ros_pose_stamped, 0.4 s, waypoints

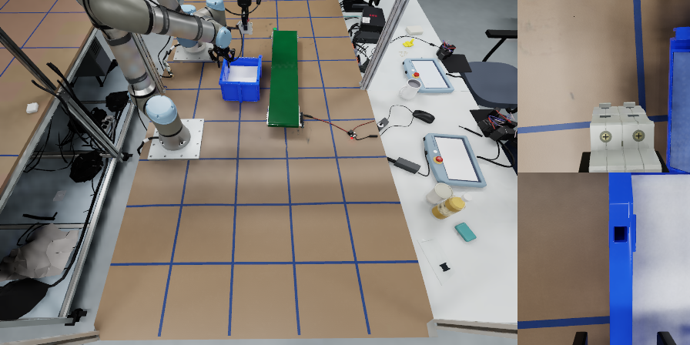R 227 31 131, -1 0 -100, 100 -7 -1, 50. L 344 285 195, -1 0 -100, -7 -100 0, 37. Camera 429 -1117 995, -1 49 -87, 100 0 -2
right_pose: {position: {x: 0.2275, y: 0.0312, z: 0.1309}, orientation: {x: -0.731, y: -0.683, z: 0.001, w: 0.003}}
right_gripper: {position: 0.0497}
left_pose: {position: {x: 0.3443, y: 0.2850, z: 0.1951}, orientation: {x: 0.999, y: -0.034, z: -0.003, w: 0.001}}
left_gripper: {position: 0.0374}

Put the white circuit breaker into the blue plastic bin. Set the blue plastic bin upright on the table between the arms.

right_pose: {position: {x: 0.2484, y: -0.1030, z: 0.1977}, orientation: {x: -0.731, y: -0.682, z: 0.000, w: 0.003}}
right_gripper: {position: 0.0499}
left_pose: {position: {x: 0.3375, y: 0.1783, z: 0.1938}, orientation: {x: 0.999, y: -0.034, z: -0.002, w: 0.001}}
left_gripper: {position: 0.0000}
